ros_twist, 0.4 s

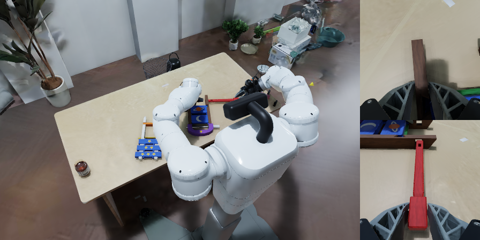R 484 -376 29, 30 68 -67, 92 -40 0, 22. L 574 -104 26, 40 -21 -89, -49 -87 -2, 16. Camera -277 364 1099, 56 -27 -78, -43 -90 0

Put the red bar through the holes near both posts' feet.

right_twist: {linear: {x: 0.004, y: 0.012, z: -0.001}, angular: {x: 0.00, y: -0.01, z: 0.00}}
right_gripper: {position: 0.000}
left_twist: {linear: {x: 0.000, y: 0.001, z: 0.000}, angular: {x: 0.00, y: 0.00, z: 0.00}}
left_gripper: {position: 0.000}
